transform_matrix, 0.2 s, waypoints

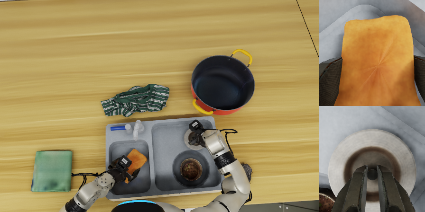R 322 -189 85, 32 24 -92, 58 -81 -2, 10. L 227 64 94, 51 -50 -70, -67 -74 4, 64. Camera 30 -37 1081, 40 -1 -92, -5 -100 -1
right matrix: 0.752 0.579 0.315 0.322 0.527 -0.815 0.241 -0.189 0.396 -0.015 -0.918 0.085; gripper: 0.010
left matrix: 0.536 -0.673 0.509 0.227 -0.450 -0.738 -0.502 0.064 0.714 0.040 -0.699 0.094; gripper: 0.064

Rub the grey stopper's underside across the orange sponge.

right matrix: 0.756 0.570 0.320 0.325 0.521 -0.821 0.232 -0.195 0.395 -0.009 -0.918 0.071; gripper: 0.000
left matrix: 0.531 -0.649 0.546 0.236 -0.444 -0.761 -0.473 0.073 0.722 0.009 -0.692 0.091; gripper: 0.024
